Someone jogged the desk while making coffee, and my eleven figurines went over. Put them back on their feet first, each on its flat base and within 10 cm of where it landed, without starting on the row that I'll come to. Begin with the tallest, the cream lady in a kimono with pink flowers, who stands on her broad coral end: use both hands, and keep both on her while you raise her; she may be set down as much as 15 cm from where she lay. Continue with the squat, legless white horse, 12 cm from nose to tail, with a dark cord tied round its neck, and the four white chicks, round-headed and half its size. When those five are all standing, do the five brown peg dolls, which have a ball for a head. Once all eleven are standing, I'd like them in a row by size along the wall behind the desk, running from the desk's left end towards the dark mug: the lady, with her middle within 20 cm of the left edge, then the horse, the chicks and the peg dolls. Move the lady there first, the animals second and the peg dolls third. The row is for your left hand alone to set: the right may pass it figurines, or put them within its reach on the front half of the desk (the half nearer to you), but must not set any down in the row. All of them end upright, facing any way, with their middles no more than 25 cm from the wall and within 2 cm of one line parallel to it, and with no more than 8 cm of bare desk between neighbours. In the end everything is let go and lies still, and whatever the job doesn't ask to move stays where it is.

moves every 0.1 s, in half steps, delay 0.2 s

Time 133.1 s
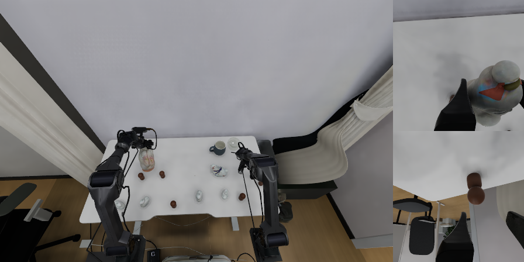C551 R607742353563572472542498591059 L424707384506592539600496496065

L489464509510498501490
L491464510510498501490
L491464510510498501490
L492466509510498501490
L496470507507498501490
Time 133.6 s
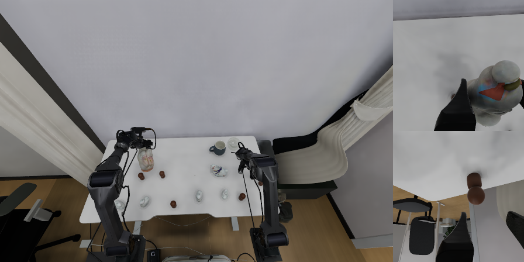C551 R607742353563572472542498591059 L423706384505592539600496497065

L498478506
L499488504
hold
hold
hold
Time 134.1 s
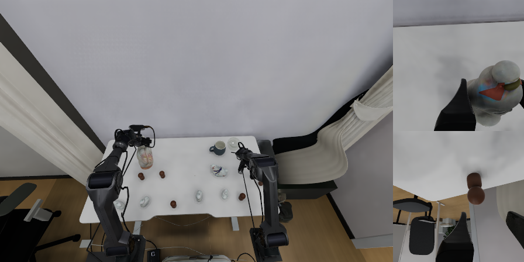C551 R607742353563572472542498591059 L422703385504591542600497498065

L469502502499490501490
L439502505497480503490
L431502506497476503490
L418508505496474504490
L415512505495472503490
L431514503494476500490
